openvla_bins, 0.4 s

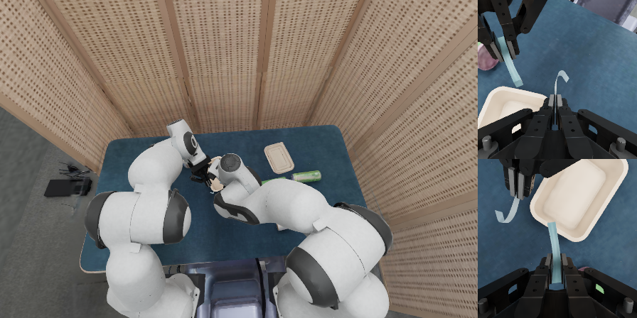R -42 125 1032, -4 35 94, 52 -79 32, 10. L -147 114 1048, 34 80 50, -79 53 -31, 2. Camera 1108, 0 -47 -88

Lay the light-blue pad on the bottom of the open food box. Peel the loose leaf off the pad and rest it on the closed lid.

108 103 147 128 125 121 1 96 128 128 128 122 116 0
